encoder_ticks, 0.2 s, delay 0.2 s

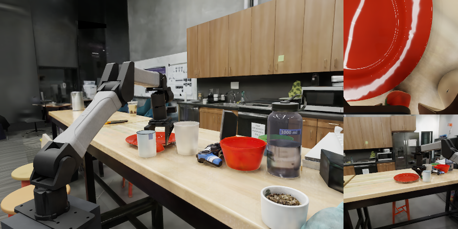R joints 5 146 139 -78 1 -8, 468 28 40, 10 -1 -99, 21 -98 4, 61. Camera -258 -463 268, 86 50 -13, 50 -86 -3
2100,3705,3633,1161,2062,1959,61

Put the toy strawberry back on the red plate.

2101,3726,3640,1158,2054,1960,37
